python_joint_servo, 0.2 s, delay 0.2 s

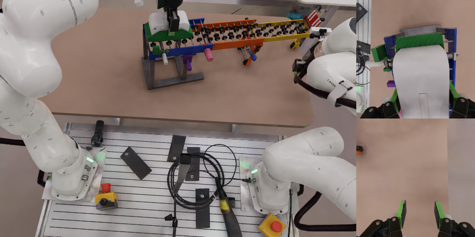R joints 24 -54 -38 -161 -36 124 15, 352 -495 138, 21 -1 -98, -2 -100 0, 50. L joints -50 3 9 -95 3 95 -149, 426 41 276, -3 9 -100, 96 28 0, 71. Camera -258 -27 1010, 40 1 -92, 6 -100 1
right.servo_j([0.416, -0.943, -0.668, -2.806, -0.622, 2.158, 0.258])
right.gripper.move(0.050)
left.servo_j([-0.875, 0.045, 0.152, -1.666, 0.057, 1.660, -2.592])
left.gripper.move(0.071)

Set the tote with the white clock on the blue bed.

left.servo_j([-0.875, 0.044, 0.152, -1.684, 0.056, 1.678, -2.592])
left.gripper.move(0.031)
